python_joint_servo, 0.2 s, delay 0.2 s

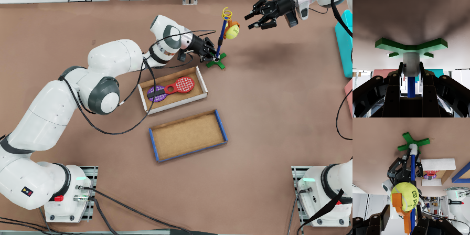R joints 11 38 -10 -88 69 96 53, 637 -243 222, -19 87 -45, -98 -21 1, 46. L joints -31 76 -14 -49 -56 135 -75, 595 -130 36, -12 -81 -57, 99 -15 0, 28. Camera -65 22 1036, 33 4 -94, 1 -100 -4
right.servo_j([0.198, 0.667, -0.177, -1.537, 1.199, 1.680, 0.919])
right.gripper.move(0.046)
left.servo_j([-0.544, 1.325, -0.250, -0.858, -0.982, 2.365, -1.315])
left.gripper.move(0.028)

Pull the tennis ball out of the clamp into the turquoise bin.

right.servo_j([0.247, 0.664, -0.138, -1.601, 1.256, 1.795, 0.902])
right.gripper.move(0.088)
left.servo_j([-0.546, 1.326, -0.247, -0.868, -0.982, 2.377, -1.310])
left.gripper.move(0.000)
